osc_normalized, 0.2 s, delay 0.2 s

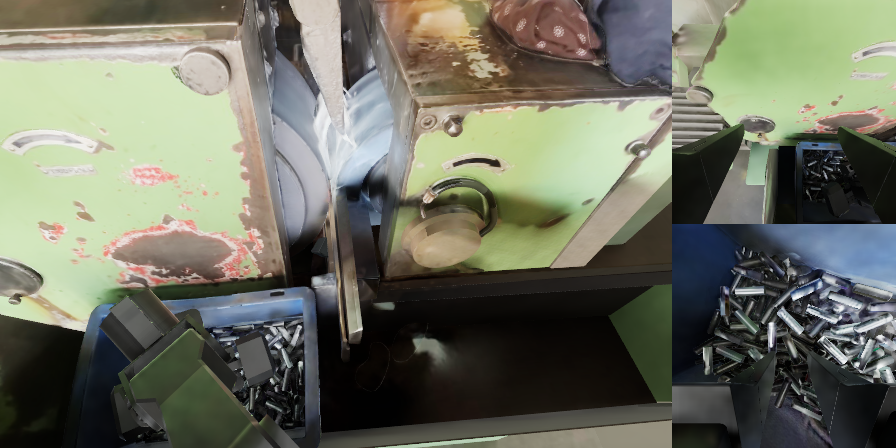R 330 78 85, 24 23 -94, 37 -92 -14, 29. L 354 250 411, 78 -1 -63, -1 -100 1, 86. Camera 179 -101 640, 60 -5 -80, -8 -100 0

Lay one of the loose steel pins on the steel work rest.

[-0.001, -0.001, -0.028, 0.004, 0.002, -0.027, 0.44, 0.000, 0.000, 0.000, 0.000, 0.000, 0.000, -1.00]
